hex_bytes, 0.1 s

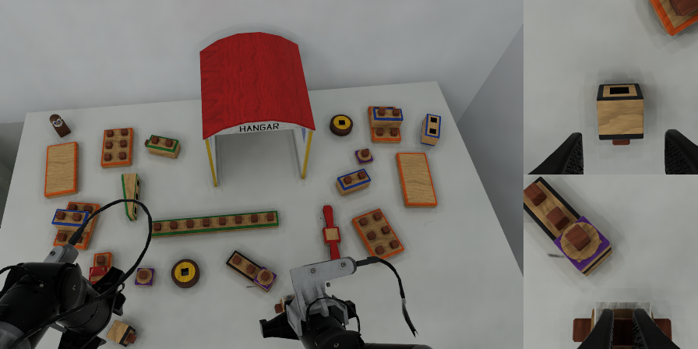R 56 694 161, -21 83 52, 97 10 23, 13. L -247 689 127, 0 100 -1, 40 1 92, 44. Camera 772, 0 86 51, 100 0 0

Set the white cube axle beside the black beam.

7F87FE8157FF7FF7F9FFF800800800800800800859
